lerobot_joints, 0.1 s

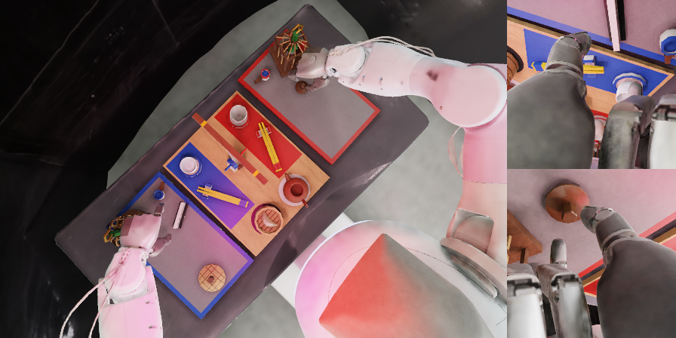R joints 114 -36 -75 71 -66 -16 11, 533 -326 62, 1 0 -100, -99 -14 -1, 30, tips -48 -75 199, -46 -114 199, -25 -78 96, -5 -80 91, 13 -87 81. L joints 126 -46 -69 84 -83 -11 21, 498 288 151, 0 0 -100, 90 -44 0, 63, tips -54 60 199, -54 133 199, -27 76 99, -5 79 94, 13 84 84. Camera 381 40 1010, 6 -6 -100, -69 -73 0
{"right_j1.pos": 113.6, "right_j2.pos": -36.2, "right_j3.pos": -74.7, "right_j4.pos": 71.5, "right_j5.pos": -66.2, "right_j6.pos": -16.3, "right_j7.pos": 10.9, "right_grip.pos": 32, "right_thumb_x.pos": -47.6, "right_thumb_y.pos": -74.5, "right_thumb_z.pos": 198.6, "right_index_x.pos": -45.6, "right_index_y.pos": -114.0, "right_index_z.pos": 198.9, "right_middle_x.pos": -24.8, "right_middle_y.pos": -77.7, "right_middle_z.pos": 96.4, "right_ring_x.pos": -4.7, "right_ring_y.pos": -80.5, "right_ring_z.pos": 90.6, "right_little_x.pos": 13.5, "right_little_y.pos": -86.9, "right_little_z.pos": 81.4, "left_j1.pos": 126.0, "left_j2.pos": -46.0, "left_j3.pos": -68.9, "left_j4.pos": 84.0, "left_j5.pos": -83.4, "left_j6.pos": -10.6, "left_j7.pos": 20.5, "left_grip.pos": 66, "left_thumb_x.pos": -54.0, "left_thumb_y.pos": 59.8, "left_thumb_z.pos": 198.7, "left_index_x.pos": -53.7, "left_index_y.pos": 133.4, "left_index_z.pos": 199.1, "left_middle_x.pos": -26.5, "left_middle_y.pos": 76.2, "left_middle_z.pos": 98.8, "left_ring_x.pos": -5.4, "left_ring_y.pos": 78.6, "left_ring_z.pos": 93.9, "left_little_x.pos": 13.2, "left_little_y.pos": 84.2, "left_little_z.pos": 83.6}

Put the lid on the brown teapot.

{"right_j1.pos": 112.4, "right_j2.pos": -36.1, "right_j3.pos": -74.2, "right_j4.pos": 72.2, "right_j5.pos": -64.7, "right_j6.pos": -16.2, "right_j7.pos": 7.2, "right_grip.pos": 32, "right_thumb_x.pos": -47.6, "right_thumb_y.pos": -74.5, "right_thumb_z.pos": 198.6, "right_index_x.pos": -45.6, "right_index_y.pos": -114.0, "right_index_z.pos": 198.9, "right_middle_x.pos": -24.9, "right_middle_y.pos": -77.7, "right_middle_z.pos": 96.3, "right_ring_x.pos": -4.7, "right_ring_y.pos": -80.5, "right_ring_z.pos": 90.6, "right_little_x.pos": 13.5, "right_little_y.pos": -86.9, "right_little_z.pos": 81.4, "left_j1.pos": 126.0, "left_j2.pos": -46.0, "left_j3.pos": -68.9, "left_j4.pos": 84.0, "left_j5.pos": -83.4, "left_j6.pos": -10.6, "left_j7.pos": 20.5, "left_grip.pos": 67, "left_thumb_x.pos": -53.6, "left_thumb_y.pos": 60.6, "left_thumb_z.pos": 198.6, "left_index_x.pos": -53.5, "left_index_y.pos": 132.8, "left_index_z.pos": 199.1, "left_middle_x.pos": -26.5, "left_middle_y.pos": 76.2, "left_middle_z.pos": 98.8, "left_ring_x.pos": -5.4, "left_ring_y.pos": 78.6, "left_ring_z.pos": 93.9, "left_little_x.pos": 13.2, "left_little_y.pos": 84.2, "left_little_z.pos": 83.6}
